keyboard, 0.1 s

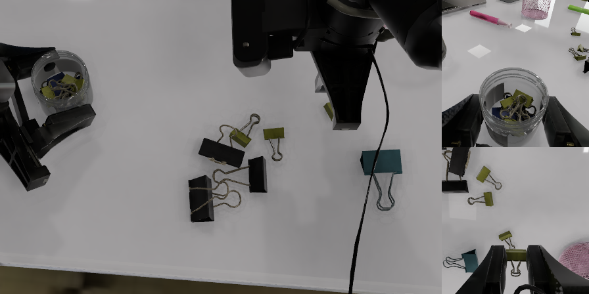R 130 766 352, -1 100 5, -3 -5 100, 17. L -109 825 348, 78 41 47, 52 -2 -85, 49. Camera 853, 5 94 33, 100 -5 0

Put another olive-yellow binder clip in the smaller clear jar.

R> x5 L> x6
